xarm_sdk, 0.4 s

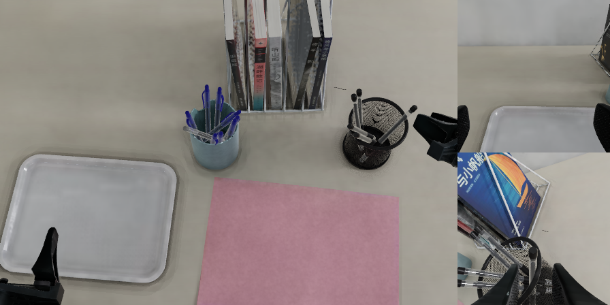R 371 -279 122, 72 56 -42, 31 -80 -52, 27. L 181 285 183, 96 -5 -26, -5 -100 0, 100. Camera 3 -4 853, 40 2 -92, 1 -100 -2
right.set_servo_cartesian([370.7, -278.9, 122.4, -129.3, -48.2, -20.8])
right.set_gripper_position(228)
left.set_servo_cartesian([181.3, 284.8, 183.3, 179.3, -74.8, -2.2])
left.set_gripper_position(850)

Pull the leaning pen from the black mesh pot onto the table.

right.set_servo_cartesian([392.9, -261.6, 110.8, -129.5, -48.3, -19.1])
right.set_gripper_position(230)
